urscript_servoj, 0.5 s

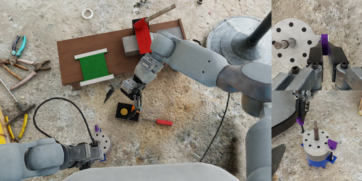R joints -5 72 -65 53 42 29 -80, 319 73 242, -64 64 -43, 70 71 0, 100. L joints 10 -20 85 -125 -29 34 5, 172 144 175, 4 -35 -94, -99 -12 0, 8. Camera 104 7 1197, 29 -2 -96, -5 -100 0
servoj([-0.0890, 1.2539, -1.1352, 0.9265, 0.7402, 0.5090, -1.3885]) # right
rq_move(3) # right
servoj([0.1685, -0.3534, 1.4890, -2.1840, -0.5116, 0.5969, 0.0915]) # left
rq_move(235) # left

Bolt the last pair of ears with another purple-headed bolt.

rq_move(1) # right
servoj([0.1971, -0.3899, 1.4947, -2.1317, -0.5132, 0.5709, 0.0676]) # left
rq_move(255) # left
